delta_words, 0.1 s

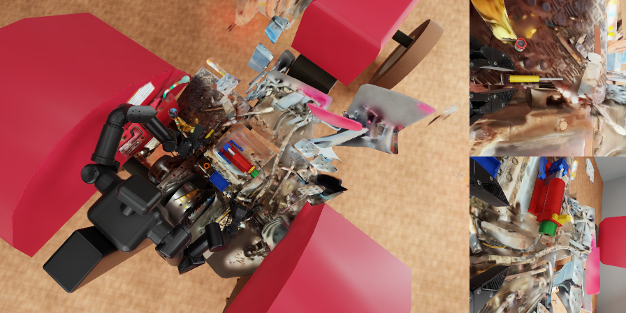R 76 1403 1, 37 60 72, 89 -1 -45, 103. L -191 1530 357, 31 87 39, 77 1 -64, 34. Camera 1586, 0 99 15, 100 0 0

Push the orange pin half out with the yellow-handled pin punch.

L right 4 down 17 away 7 tipnear 1 close 1
